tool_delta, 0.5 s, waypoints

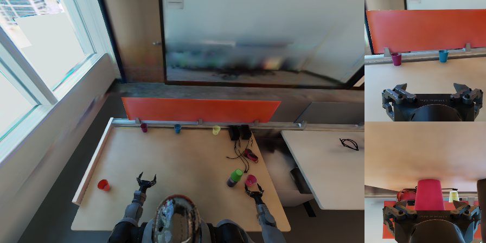R 604 1257 452, 1 26 96, -100 0 1, 101. L -225 1131 481, 14 27 95, 99 2 -15, 102. Camera 1307, 2 74 67, 100 -3 0

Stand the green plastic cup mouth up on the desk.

R438574431498476503501
